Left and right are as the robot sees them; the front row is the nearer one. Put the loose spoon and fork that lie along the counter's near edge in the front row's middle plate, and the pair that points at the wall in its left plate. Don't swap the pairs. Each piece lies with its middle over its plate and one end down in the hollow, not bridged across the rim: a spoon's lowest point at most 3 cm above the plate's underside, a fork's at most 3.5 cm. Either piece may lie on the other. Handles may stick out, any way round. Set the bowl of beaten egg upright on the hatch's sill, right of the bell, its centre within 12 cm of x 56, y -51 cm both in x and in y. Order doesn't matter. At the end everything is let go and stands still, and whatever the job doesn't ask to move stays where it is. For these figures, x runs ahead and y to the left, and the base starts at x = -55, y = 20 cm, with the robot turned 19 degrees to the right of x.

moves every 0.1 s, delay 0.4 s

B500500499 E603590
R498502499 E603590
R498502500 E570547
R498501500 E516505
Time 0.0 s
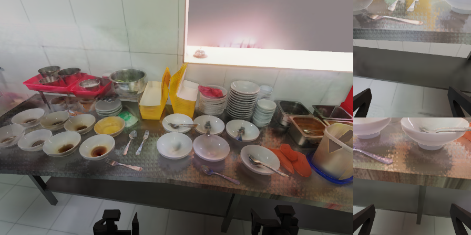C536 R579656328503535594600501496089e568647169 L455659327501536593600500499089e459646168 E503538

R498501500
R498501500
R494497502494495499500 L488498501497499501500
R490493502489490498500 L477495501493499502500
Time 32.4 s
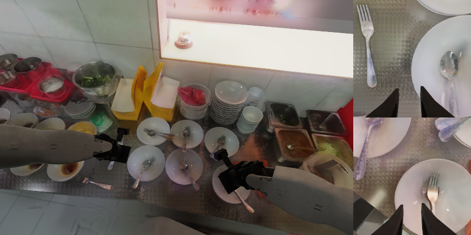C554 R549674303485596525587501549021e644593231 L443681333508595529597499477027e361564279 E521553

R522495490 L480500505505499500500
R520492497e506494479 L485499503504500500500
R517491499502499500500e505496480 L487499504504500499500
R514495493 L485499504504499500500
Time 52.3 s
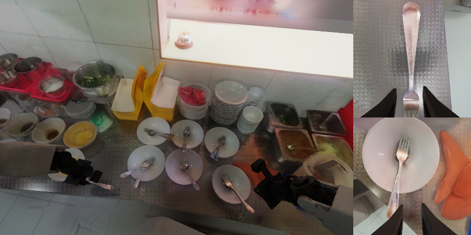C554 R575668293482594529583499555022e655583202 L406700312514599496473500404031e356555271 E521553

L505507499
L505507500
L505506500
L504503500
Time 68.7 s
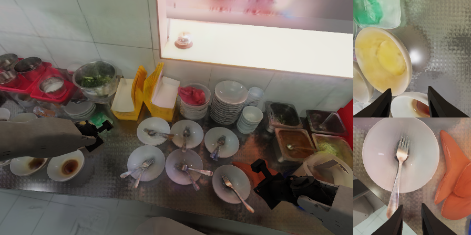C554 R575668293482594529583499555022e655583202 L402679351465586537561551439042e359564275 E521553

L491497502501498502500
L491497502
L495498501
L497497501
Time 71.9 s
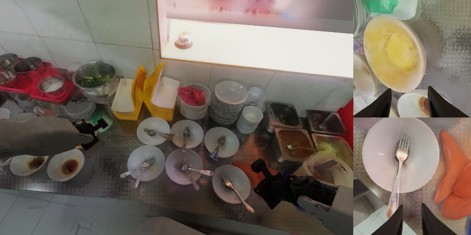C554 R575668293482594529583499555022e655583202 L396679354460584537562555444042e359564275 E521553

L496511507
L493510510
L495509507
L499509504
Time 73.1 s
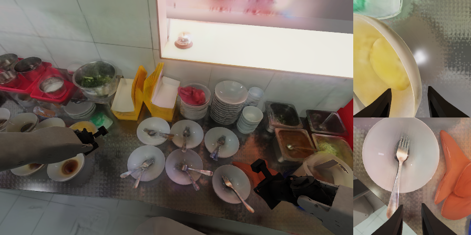C554 R575668293482594529583499555022e655583202 L390696356461583539557555439042e362576273 E521553

Le501495504
L501496504
L501493507
hold
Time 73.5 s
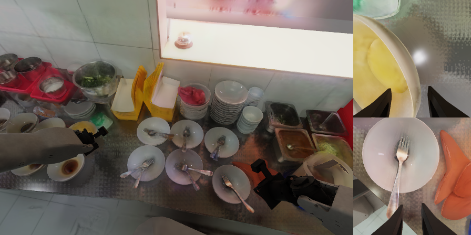C554 R575668293482594529583499555022e655583202 L389698356462584539557555439042e362577273 E521553

L499502495
L499500497
hold
L500497501
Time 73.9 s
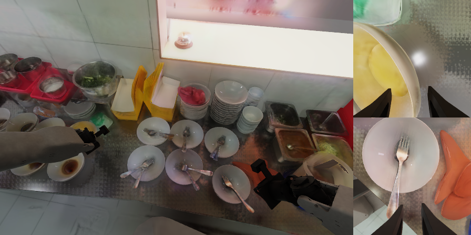C554 R575668293482594529583499555022e655583202 L391697358462584540558555440042e362577274 E521553

L500498501
hold
hold
hold
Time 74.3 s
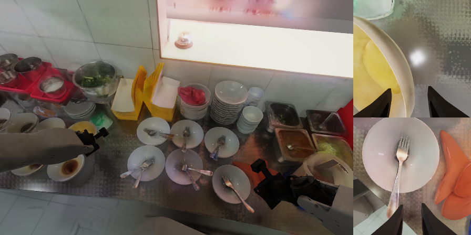C554 R575668293482594529583499555022e655583202 L390698356462584539558554439042e362577274 E521553

L500499500500500500460
L500499500500500500460
L500499500500500500472
L500499500500500500493
L500498500
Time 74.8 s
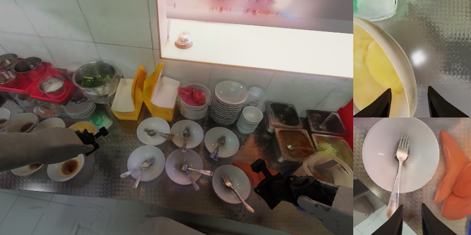C554 R575668293482594529583499555022e655583202 L390698356462584539558555439035e362577274 E521553

L500498500
L499498500
L498475499501503500497
L497451498501507500497
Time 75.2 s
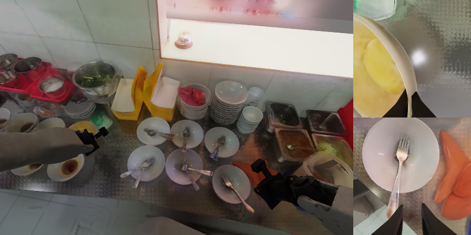C554 R575668293482594529583499555022e655583202 L390698356462584539558554439004e362576274 E521553

L502434501501513500497
L505427508502516502497e489427502
L521436509503520502497e494442502
L538449507502522501497e498458502
L541467505502520500497
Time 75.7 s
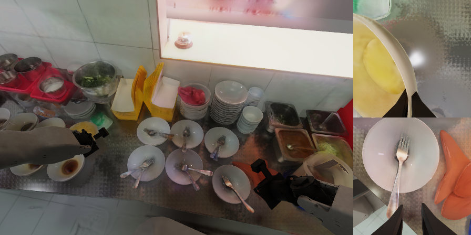C554 R575668293482594529583499555022e655583202 L393692353467586539556551435004e360568274 E521553

L535484498500516500497
L527491496499513500497
L530488500500513500497
L534483506501514500497
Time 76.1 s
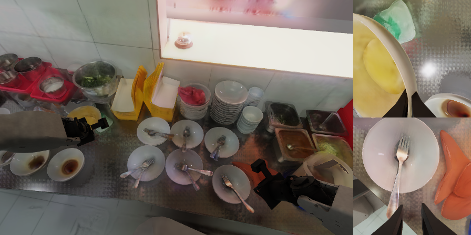C554 R575668293482594529583499555022e655583202 L402669357477583550537555425004e358550275 E521553

L533482507502513500497
L533484504501512500497
L534485502501512501497
L538484503501513500497
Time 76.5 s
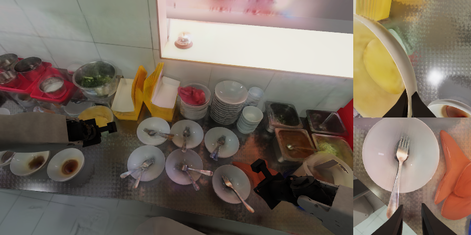C554 R575668293482594529583499555022e655583202 L414667355487585551521553418004e358548275 E521553

L526488503501508499497
L524488503501506499497
L529485504501508500497
L537479508502510500497
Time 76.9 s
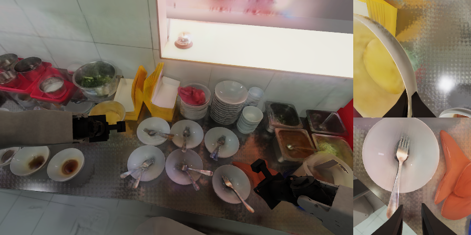C554 R575668293482594529583499555022e655583202 L427661356496584553506554416004e358550276 E521553

L529483507502507499497
L527485505502505499497
L530483505501506499497
L537476508502507499497
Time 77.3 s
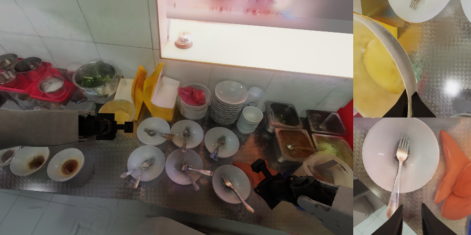C554 R575668293482594529583499555022e655583202 L437658356502585553496553415004e359554277 E521553

L530479509503505498497
L529481508503504498497
L530481506502504499497
L536476509503504499497
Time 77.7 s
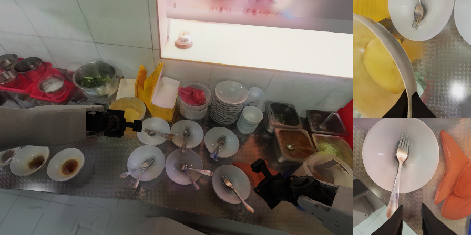C554 R575668293482594529583499555022e655583202 L447654356506586551489552415004e360560277 E521553

L530480508503504498497e510526505
L529481507502504498497
L530483505501504500497
L536480505500505499497
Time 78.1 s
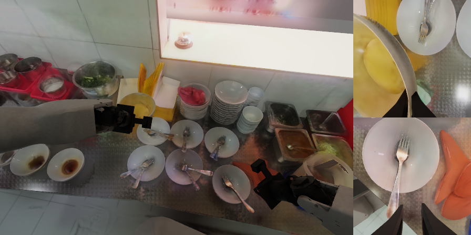C554 R575668293482594529583499555022e655583202 L457648358509585552484552416004e362569279 E521553

L531477509503504497497
L529474511504504498497
L529478508502504500497
L538475509502505499497
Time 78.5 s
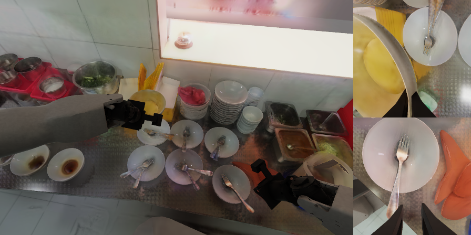C554 R575668293482594529583499555022e655583202 L468644358512586550479551417004e366578281 E521553

L531477509504504497497e519521511
L528477510503503498497e519519511
L529481507502504499497
L536481504500505499497
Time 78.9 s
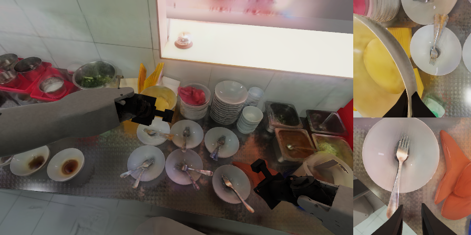C554 R575668293482594529583499555022e655583202 L479639360515586549474552418004e372585286 E521553

L530477509503504498497
L527475516503503498497
L527478517502504499497e527516516
L531476520502504499497e533518518
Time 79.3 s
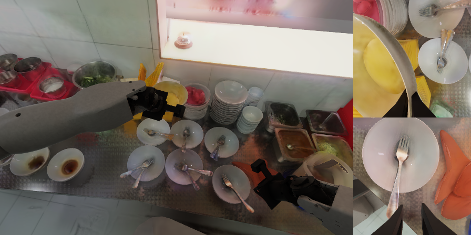C554 R575668293482594529583499555022e655583202 L489634361518586549470552420004e380593291 E521553

L528480513503503498497
L525483513501503498497
L523482522501503499497
L525477531502503499497e534508519
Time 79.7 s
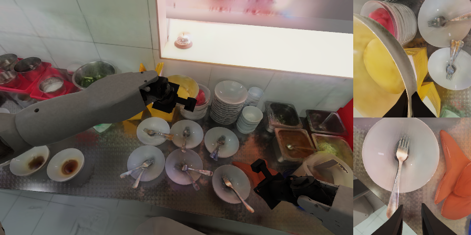C554 R575668293482594529583499555022e655583202 L499627366520585549466553422004e389597298 E521553

L522478522503502499497e527509513
L522482519502502498497
L520486523500503499497
L519483533
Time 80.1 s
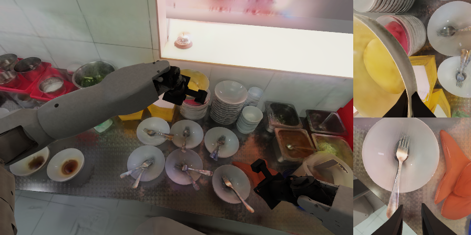C554 R575668293482594529583499555022e655583202 L507625370523585547463552423004e397601303 E521553

L515479526503501499497
L517480523502502499497
L519484526e528500513
L520483534501501499497e533499516
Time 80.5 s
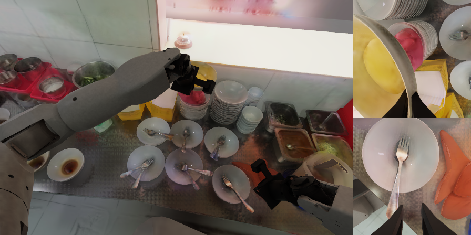C554 R575668293482594529583499555022e655583202 L515620380524585546461553425004e408604308 E521553

L517483523502502498497
L518482521502502498497
L519483527501502499497
L519482536
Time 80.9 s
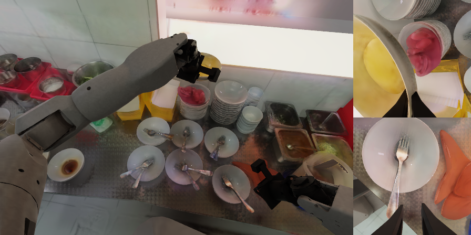C554 R575668293482594529583499555022e655583202 L520617389525585546459552425004e416603313 E521553

L517481524
L519482521502502498497
L520486526501502499497
L522487534501501499497
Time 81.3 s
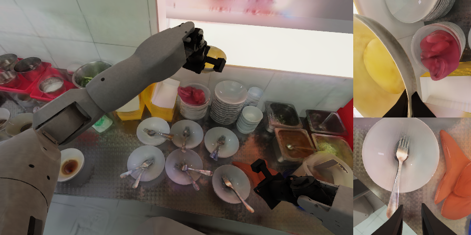C554 R575668293482594529583499555022e655583202 L527613400526585546458553426004e426602318 E521553

L519486522
L522486520
L523490525
L525492533
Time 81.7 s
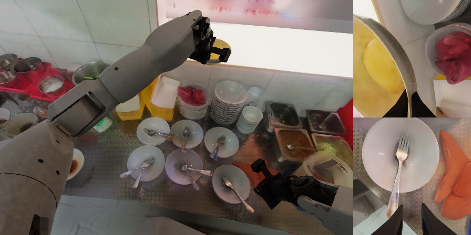C554 R575668293482594529583499555022e655583202 L533611410527585546457553427004e436599323 E521553

L521489520
L523489519
L525494523
L524497529
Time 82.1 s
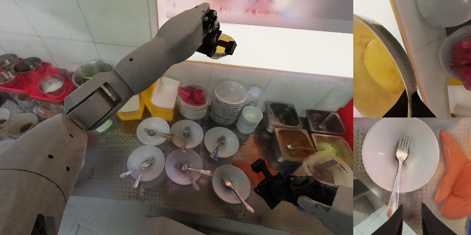C554 R575668293482594529583499555022e655583202 L540610420527585546457553427004e447596326 E521553

L522494518
L519495513
L514498514
L509502514
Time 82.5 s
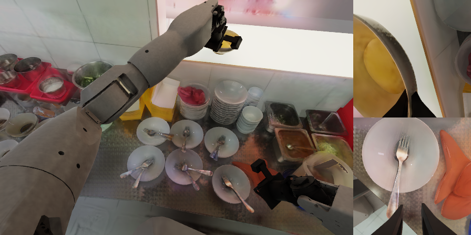C554 R575668293482594529583499555022e655583202 L547611429527584546457554427004e458592329 E521553

L508501510
L509498508
L509496507
L508495506
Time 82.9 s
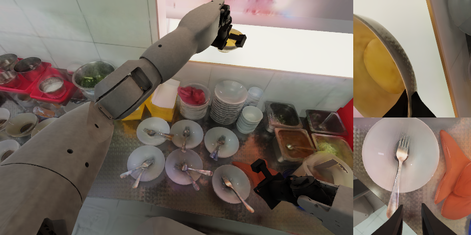C554 R575668293482594529583499555022e655583202 L552613435528584546457554428004e467589329 E521553

L507495506
L507495507
L507495506
L507493503
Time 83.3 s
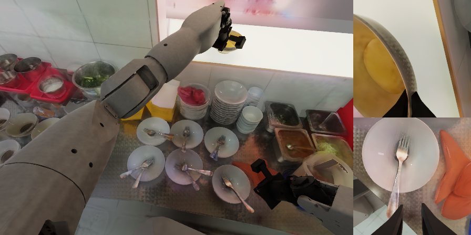C554 R575668293482594529583499555022e655583202 L554616437528584546457554427004e471587329 E521553

L506492501
L504491501
L503491502
L503492501
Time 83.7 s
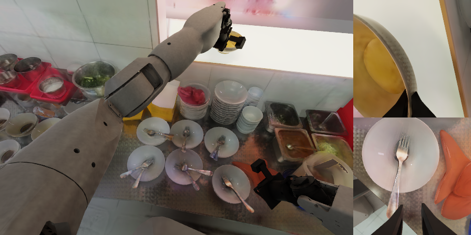C554 R575668293482594529583499555022e655583202 L555617439528584546457554427004e474586329 E521553

L502494501
L501497500
hold
hold
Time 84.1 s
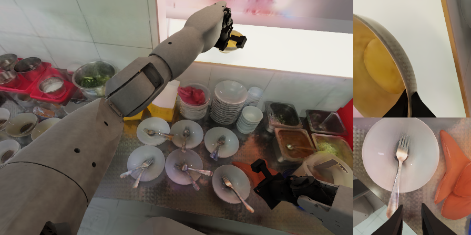C554 R575668293482594529583499555022e655583202 L556616440528584546457554428004e474586330 E521553

L500502500
L500505500
L500506499
L500507499
L499507500
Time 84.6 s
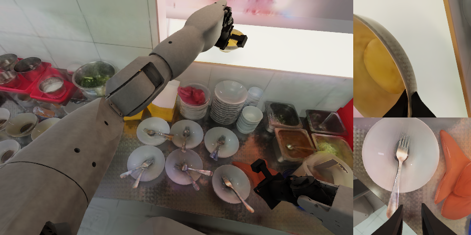C554 R575668293482594529583499555022e655583202 L556615440529584547457555428004e474586330 E521553

L499506500
L499506499
L499505499
L499505500
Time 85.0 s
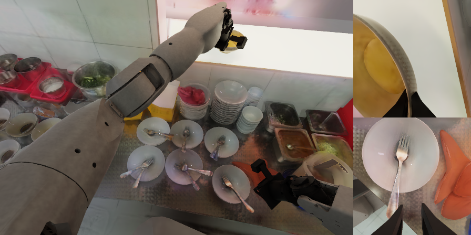C554 R575668293482594529583499555022e655583202 L556617440529583547457555428004e474586329 E521553

L500505500
L499505500
L500506499
L500506499
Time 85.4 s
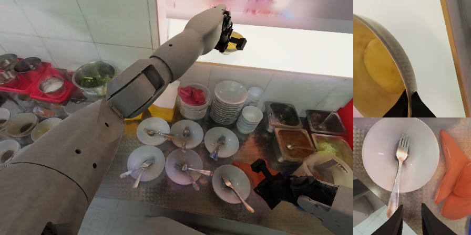C554 R575668293482594529583499555022e655583202 L556619440529583547457555428004e475587329 E521553

L499506499
L499506499
L499506499
L499507499
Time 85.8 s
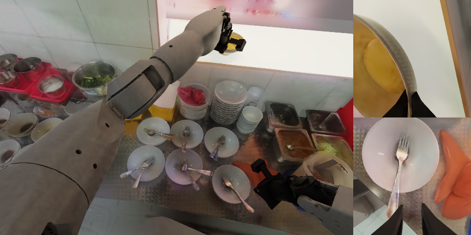C554 R575668293482594529583499555022e655583202 L556620440529583547457555428004e475587329 E521553

L499507499
L499508498
L498510497
L498511498
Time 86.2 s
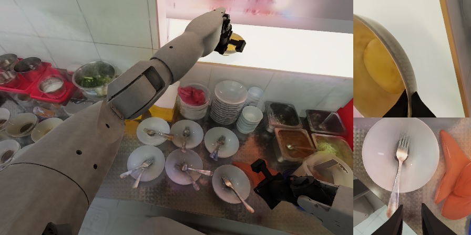C554 R575668293482594529583499555022e655583202 L557621440529583548458556429004e475588329 E521553

L498511498
L498511497
L497512497
L497513497
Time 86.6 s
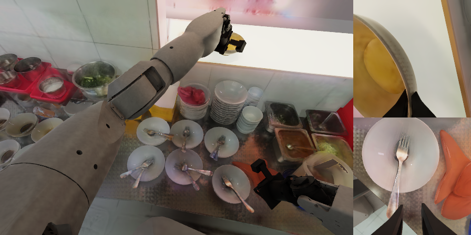C554 R575668293482594529583499555022e655583202 L557621440530582548458557429004e475588329 E521553

L497513496
L496512496
L496512496
L496512496
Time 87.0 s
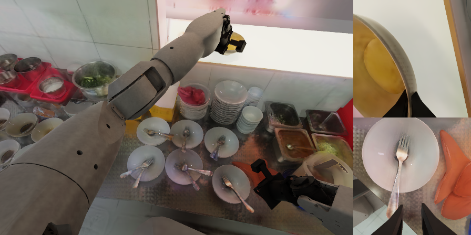C554 R575668293482594529583499555022e655583202 L557621441530582549458557430004e475588328 E521553

L496512496
L497511496
L500500500500500500497
hold
L500500499
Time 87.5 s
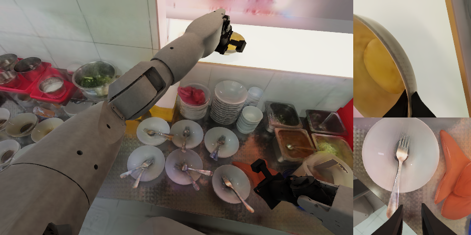C554 R575668293482594529583499555022e655583202 L558621441531582549458558430004e475588328 E521553

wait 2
L499500499500500500535
L499500499500500500535
L499499500499500500527
L500495502500500500507
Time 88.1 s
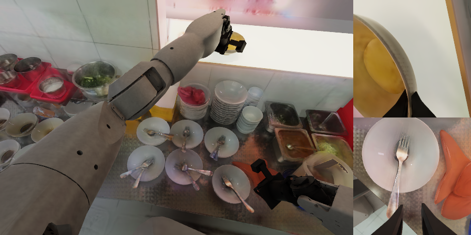C554 R575668293482594529583499555022e655583202 L558621441531581549458558430004e475588328 E521553

L500493503
L502492502
L501494501
L494478488
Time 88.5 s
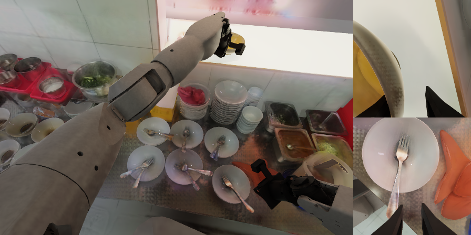C554 R575668293482594529583499555022e655583202 L557624440530582548458557429037e475589328 E521553

L486460476
L480447473
L471447478
L478470489
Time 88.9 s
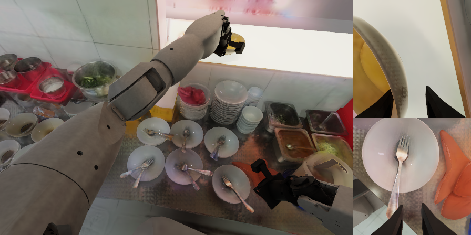C554 R575668293482594529583499555022e655583202 L558622439530582548457557429037e474589328 E521553

L491490497
L498504501
L502505498
L501502499
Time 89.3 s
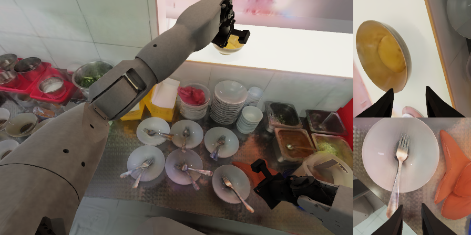C554 R575668293482594529583499555022e655583202 L552603429531582549457557430037e462589330 E521553

hold
hold
hold
hold
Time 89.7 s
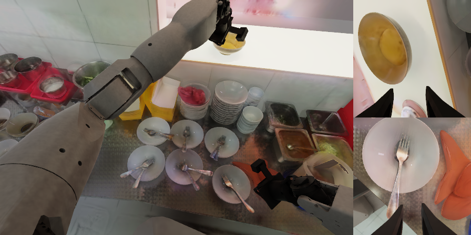C554 R575668293482594529583499555022e655583202 L550602429530582549457558430037e460589330 E521553

hold
hold
hold
hold
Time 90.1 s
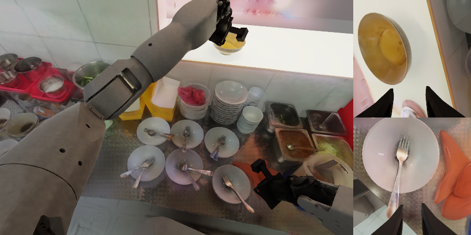C554 R575668293482594529583499555022e655583202 L550602429530582549458558430037e460589330 E521553

hold
hold
hold
hold
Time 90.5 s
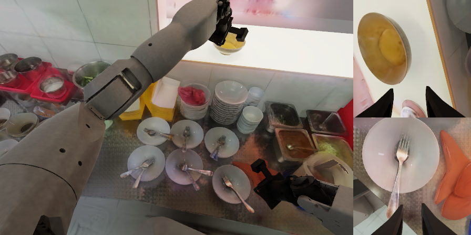C554 R575668293482594529583499555022e655583202 L550602429530582549458557430037e460589330 E521553

hold
hold
hold
hold
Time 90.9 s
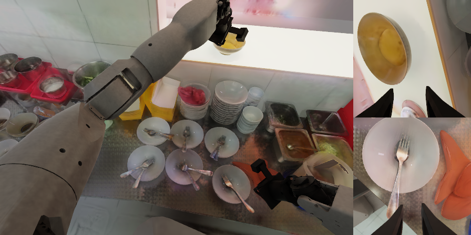C554 R575668293482594529583499555022e655583202 L550602429530582549458557430037e460589330 E521553

done
